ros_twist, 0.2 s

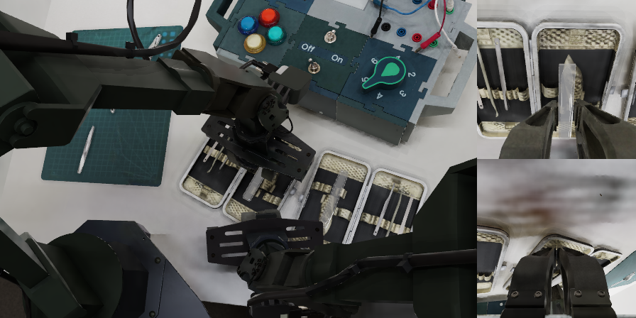R 112 107 16, 43 26 -87, -13 97 22, 0. L 181 101 39, -15 7 -99, -46 -89 0, 13. Camera -4 -1 712, 28 19 -94, 5 -98 -18

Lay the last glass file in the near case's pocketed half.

right_twist: {linear: {x: 0.000, y: 0.000, z: 0.000}, angular: {x: 0.00, y: 0.00, z: 0.00}}
right_gripper: {position: 0.000}
left_twist: {linear: {x: -0.008, y: -0.009, z: -0.022}, angular: {x: 0.04, y: 0.01, z: -0.08}}
left_gripper: {position: 0.009}
